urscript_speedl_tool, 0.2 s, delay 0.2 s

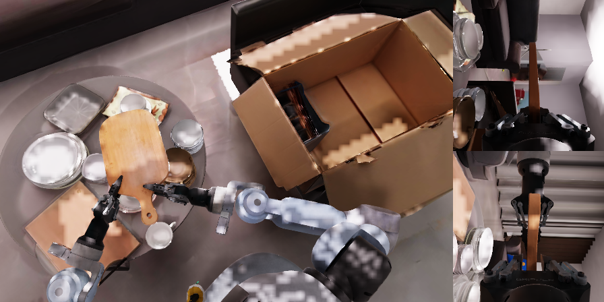R -218 835 244, -98 0 17, 0 -100 -1, 29. L -297 835 270, 30 0 95, 0 -100 0, 15. Camera 1134, 0 92 39, 100 0 0

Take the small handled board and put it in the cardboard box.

speedl(in_tool([-0.002, 0.004, -0.001, 0.01, 0.00, -0.01]), a=5) # right
rq_move(255) # right
speedl(in_tool([-0.001, -0.003, 0.000, 0.00, 0.00, 0.00]), a=5) # left
rq_move(157) # left
